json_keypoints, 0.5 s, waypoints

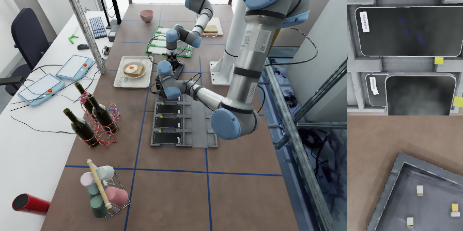R 429 26 36, 0 -1 -100, 100 8 0, 14. L 443 280 86, -1 -35 -94, 100 -1 -1, 76. Camera 369 1127 995, 3 -58 -82, -100 -4 -1
{"right": {"points": [428.3, 26.6, 156.0, 412.0, 24.6, 35.9, 445.7, 27.2, 36.0]}, "left": {"points": [444.3, 321.4, 198.6, 491.0, 279.0, 85.8, 394.8, 280.0, 86.6]}}

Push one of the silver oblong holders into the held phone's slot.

{"right": {"points": [427.4, 28.8, 138.2, 411.5, 26.7, 18.1, 444.5, 29.7, 18.2]}, "left": {"points": [444.2, 321.5, 198.5, 470.9, 279.4, 85.8, 414.8, 280.0, 86.3]}}
